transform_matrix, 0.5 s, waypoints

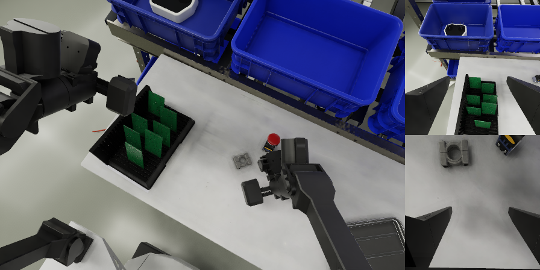R 364 -117 46, 18 15 -97, 64 -77 0, 86. L 353 295 330, 78 1 -63, 0 -100 -1, 86. Camera 142 -1 770, 35 15 -92, 42 -91 1
right matrix: 0.746 0.642 0.177 0.364 0.625 -0.767 0.145 -0.117 0.229 0.003 -0.973 0.046; gripper: 0.086
left matrix: 0.632 0.003 0.775 0.353 -0.003 -1.000 0.007 0.295 0.775 -0.007 -0.632 0.330; gripper: 0.086

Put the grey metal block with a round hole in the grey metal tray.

right matrix: 0.724 0.656 0.215 0.372 0.630 -0.755 0.182 -0.096 0.282 0.004 -0.960 0.048; gripper: 0.067
left matrix: 0.631 0.003 0.776 0.354 -0.002 -1.000 0.006 0.295 0.776 -0.006 -0.631 0.331
